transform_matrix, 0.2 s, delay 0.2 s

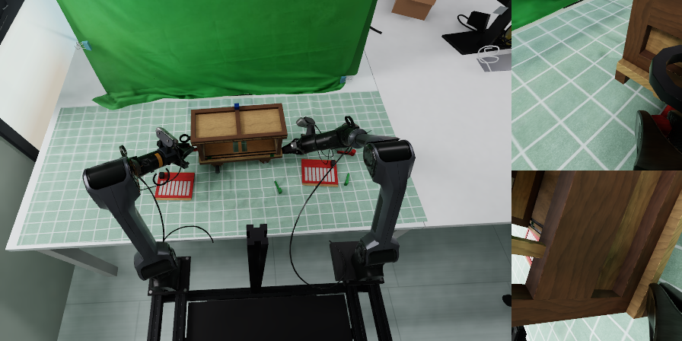R 392 -92 64, 14 81 -57, 41 -58 -71, 0. L 412 255 70, 62 -62 -48, -70 -71 1, 15. Camera -170 45 951, 48 -3 -88, -5 -100 1
right matrix: 0.901 0.409 0.143 0.392 0.133 -0.576 0.807 -0.092 0.413 -0.708 -0.573 0.064; gripper: 0.000
left matrix: 0.353 -0.702 0.618 0.412 -0.332 -0.712 -0.619 0.255 0.875 0.014 -0.484 0.070; gripper: 0.015

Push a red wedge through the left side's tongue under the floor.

right matrix: 0.901 0.411 0.143 0.393 0.134 -0.575 0.807 -0.092 0.414 -0.707 -0.573 0.064
left matrix: 0.360 -0.700 0.617 0.414 -0.333 -0.714 -0.616 0.235 0.872 0.016 -0.490 0.067; gripper: 0.000
